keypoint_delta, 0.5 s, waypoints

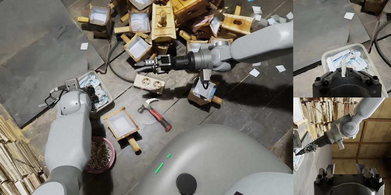R -28 713 274, -99 -2 -11, 2 -100 -2, 54. L -268 944 265, -14 88 45, 96 0 29, 12. Camera 1012, 0 97 23, 100 0 0

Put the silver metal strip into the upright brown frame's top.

R500500500500505500500496500 L550382420511500497532500512
